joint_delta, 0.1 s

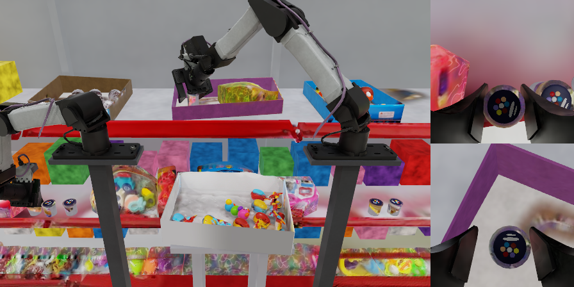R joints 48 138 97 6 14 9, 438 121 400, 71 42 -57, 52 -86 1, 74. L joints 68 195 126 -6 52 67, 279 698 37, 79 -13 -60, -13 -99 5, 45. Camera -697 13 763, 90 1 -44, 1 -100 0

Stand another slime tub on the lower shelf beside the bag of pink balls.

R494501502502492494501 L501503499528485500489
